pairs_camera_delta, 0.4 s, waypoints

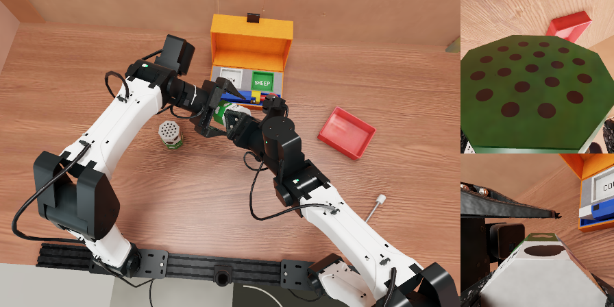R 16 -85 671, -51 -60 62, 67 16 72, 60. L 7 -91 674, 83 27 49, 38 -91 -15, 90. Camera 814, 1 -32 -95

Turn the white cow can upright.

R: position x=+6 y=+6 z=+10 rotation rx=-0.6 ry=+1.4 rz=-0.3 grip=-7 | L: position x=+1 y=+1 z=+1 rotation rx=-0.3 ry=-0.1 rz=+0.0 grip=+1
